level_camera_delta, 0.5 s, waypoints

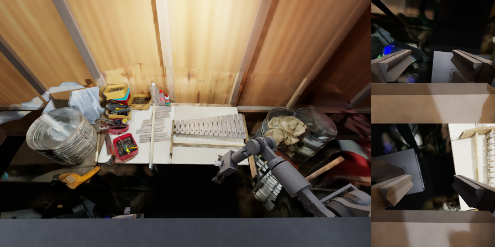R 159 931 354, -29 95 7, 21 0 98, 74. L -296 1112 168, -3 97 25, 100 0 9, 74. Base. Camera 1272, 0 80 59, 100 0 0

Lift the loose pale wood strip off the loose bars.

R500500500500500500500 L500500500500500500500 B525498499
